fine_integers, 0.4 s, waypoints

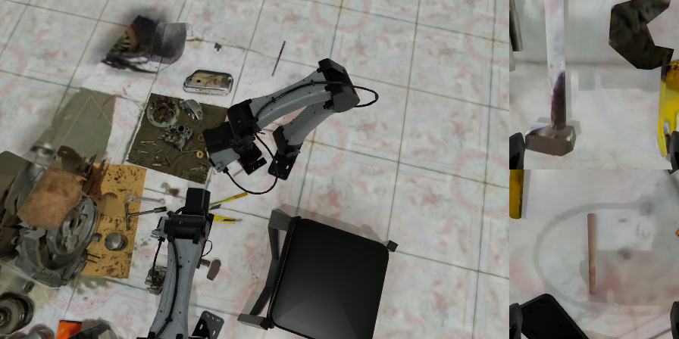R 110 -219 91, -1 4 -100, 87 -49 -3, 97. L 128 65 118, 14 7 -99, 19 -98 -4, 97. Camera -60 79 1076, 12 -27 -96, -91 -41 0
11038,-21938,9074,-26783,-15552,-141,9721,12762,6492,11819,-30628,-2848,-2238,9712

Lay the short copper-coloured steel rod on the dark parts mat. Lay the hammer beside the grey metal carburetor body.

12447,-20704,10071,-26518,-15430,-1633,9804,11675,9497,11414,-29303,-2582,-1692,9820
